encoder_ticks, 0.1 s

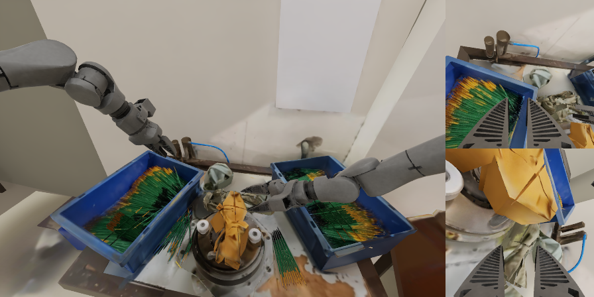R joints 39 -53 -157 -106 4 11 -13, 380 -83 91, 41 68 -61, 55 35 76, 66. L joints -31 71 98 -100 -133 55 29, 458 226 252, 41 -31 -85, -20 -95 25, 35. Base. Camera -116 26 636, 85 -1 -53, 0 -100 2
2486,1441,257,842,2096,2177,1897,66,1698,2856,3167,916,532,2678,2380,35,0,0,2048

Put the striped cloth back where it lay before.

2546,1429,242,830,2140,2208,1974,67,1698,2856,3167,916,532,2678,2380,36,0,0,2048
